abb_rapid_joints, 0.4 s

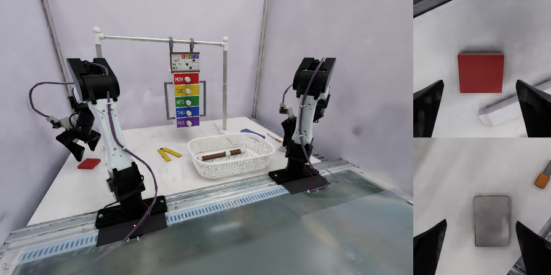R joints -56 76 41 -55 -43 -89, 181 -416 63, 57 37 -73, 54 -84 0, 85. L joints 22 107 76 -38 -21 -42, 359 494 63, 18 46 -87, 93 -36 0, 88. Camera -499 243 456, 86 -30 -40, -33 -94 0
T_ROB_R: MoveAbsJ [-56.2,75.6,41.1,-54.7,-42.9,-88.8], vmax, fine, tool0;
T_ROB_R: g_MoveTo 85.3;
T_ROB_L: MoveAbsJ [21.9,106.8,76.5,-37.7,-21.2,-42.4], vmax, fine, tool0;
T_ROB_L: g_MoveTo 88.5;

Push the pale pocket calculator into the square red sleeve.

T_ROB_R: MoveAbsJ [-57.3,79.5,43.8,-55.7,-43.3,-90.7], vmax, fine, tool0;
T_ROB_R: g_MoveTo 86.5;
T_ROB_L: MoveAbsJ [21.8,106.6,76.1,-37.4,-21.3,-42.1], vmax, fine, tool0;
T_ROB_L: g_MoveTo 89.4;
